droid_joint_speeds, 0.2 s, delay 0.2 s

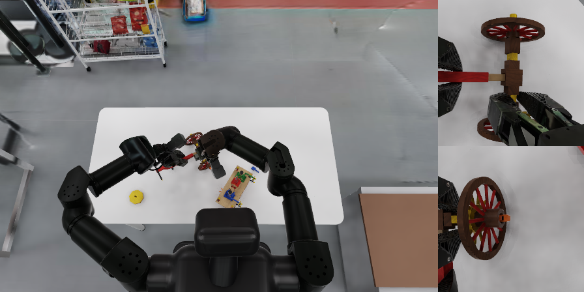R joints -77 0 91 -53 59 -52 42, 498 98 57, 21 17 -96, -49 87 5, 24. L joints -76 56 -95 -100 61 43 -15, 481 182 54, 24 -39 -89, -85 -52 0, 14. Camera 29 1 1346, 37 1 -93, 1 -100 -1

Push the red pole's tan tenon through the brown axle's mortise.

[0.09, 0.00, -0.18, 0.00, 0.14, -0.08, 0.07, 1.00, 0.00, 0.00, 0.00, 0.00, 0.00, 0.00, 0.00, 1.00]
